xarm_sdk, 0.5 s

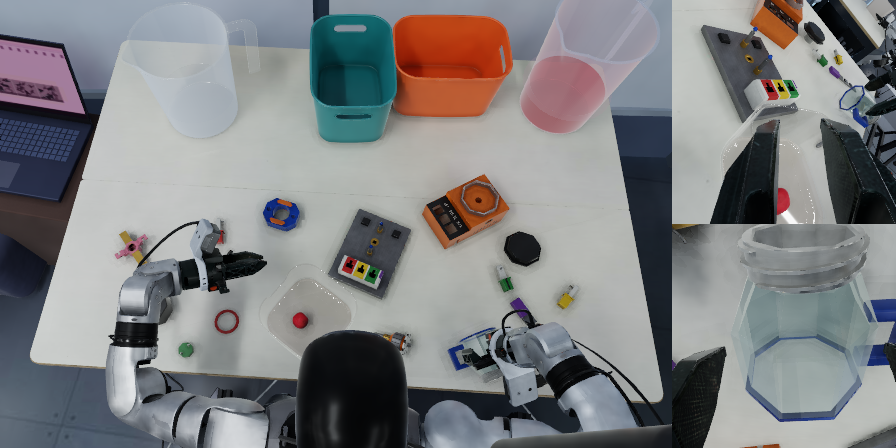R 169 -257 58, 15 7 -99, -35 94 1, 81. L 280 157 155, 34 -90 -26, -65 -43 63, 20. Camera -16 21 990, 41 1 -91, 5 -100 1
right.set_servo_cartesian([169.3, -257.5, 57.9, 179.4, 9.4, -159.4])
right.set_gripper_position(839)
left.set_servo_cartesian([280.5, 156.9, 154.5, 112.7, -46.9, 3.8])
left.set_gripper_position(210)

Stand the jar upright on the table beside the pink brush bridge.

right.set_servo_cartesian([172.8, -257.6, 43.1, 180.1, 9.7, -158.4])
right.set_gripper_position(850)
left.set_servo_cartesian([280.4, 156.8, 154.7, 112.7, -46.9, 3.7])
left.set_gripper_position(223)
